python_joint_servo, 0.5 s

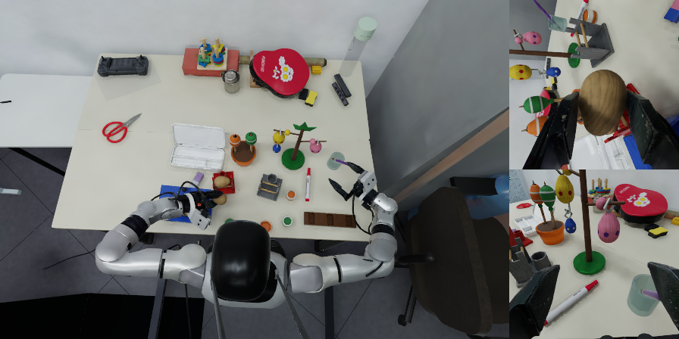R joints -35 -86 65 27 99 -31 61, 324 -279 151, 69 71 -17, 72 -70 -1, 82. L joints -67 109 -86 -27 5 -36 -4, 219 115 130, 34 -77 -55, -45 37 -81, 41. Camera -5 -18 1004, 35 2 -94, 6 -100 0
right.servo_j([-0.613, -1.502, 1.131, 0.476, 1.720, -0.540, 1.073])
right.gripper.move(0.082)
left.servo_j([-1.170, 1.909, -1.508, -0.478, 0.083, -0.624, -0.064])
left.gripper.move(0.041)

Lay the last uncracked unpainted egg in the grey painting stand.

right.gripper.move(0.083)
left.servo_j([-1.302, 1.563, -1.450, -0.563, -0.362, -0.200, -0.332])
left.gripper.move(0.000)
